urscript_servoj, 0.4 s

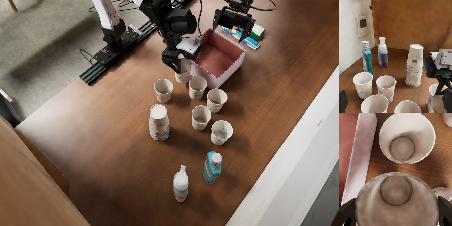R joints 13 80 53 -38 3 1, 319 -187 130, 40 4 -92, 19 -98 4, 71. L joints -23 111 62 46 53 1, 406 -70 249, 25 -97 -2, -97 -25 2, 92. Camera 665 -661 871, -30 35 -89, 76 65 0
servoj([0.2251, 1.3966, 0.9232, -0.6610, 0.0537, 0.0130]) # right
rq_move(65) # right
servoj([-0.4024, 1.9372, 1.0872, 0.8112, 0.9218, 0.0161]) # left
rq_move(10) # left

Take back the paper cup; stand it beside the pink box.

servoj([0.2215, 1.4321, 0.8256, -0.5737, 0.0360, 0.0000]) # right
rq_move(80) # right
servoj([-0.4024, 1.9371, 1.0872, 0.8140, 0.9218, 0.0161]) # left
rq_move(8) # left
